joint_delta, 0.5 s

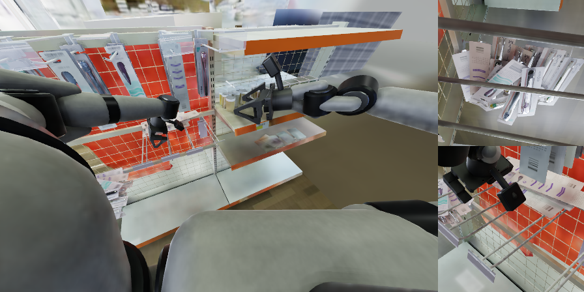R joints 42 116 86 -140 116 16 -18, 436 -12 1021, 36 88 -31, 92 -38 -1, 89. L joints -71 48 -78 -90 -22 63 -82, 501 351 818, -9 44 -89, -92 -39 -10, 90. Torso joints 619. Base. Camera 64 61 1222, 69 0 -72, -1 -100 0

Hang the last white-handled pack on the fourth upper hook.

L502467504564506473499501 B500500500
